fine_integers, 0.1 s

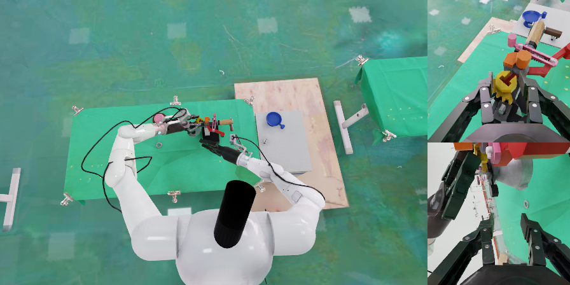R 438 75 202, 50 81 -32, -24 -23 -94, 42. L 559 91 235, 39 -73 -57, -88 -47 0, 41. Camera 55 30 1415, 30 -1 -95, -3 -100 0
43789,7502,20176,-18170,5961,-3165,4163,55897,9059,23483,20794,-12452,10932,4125

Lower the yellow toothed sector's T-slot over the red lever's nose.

43827,7251,20112,-18206,5947,-3173,4148,55910,9069,23497,20796,-12452,10928,4852
